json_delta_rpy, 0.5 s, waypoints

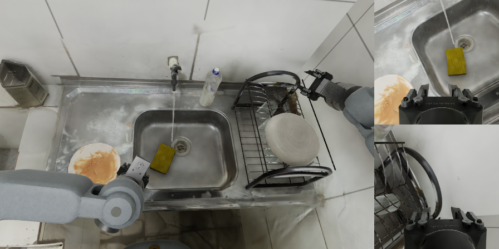R 641 -517 273, 80 -3 -60, 55 -38 75, 44. L 378 57 100, 50 -5 -87, -45 -87 -21, 43. Camera 147 -1 864, 46 -14 -88, -6 -99 12

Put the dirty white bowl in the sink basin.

{"right": {"position": {"x": 0.1, "y": -0.1, "z": 0.0}, "rotation": {"roll": 0.0, "pitch": -0.1, "yaw": 0.0}}, "left": {"position": {"x": -33.9, "y": 59.4, "z": 22.6}, "rotation": {"roll": 9.4, "pitch": -0.6, "yaw": 0.6}}}
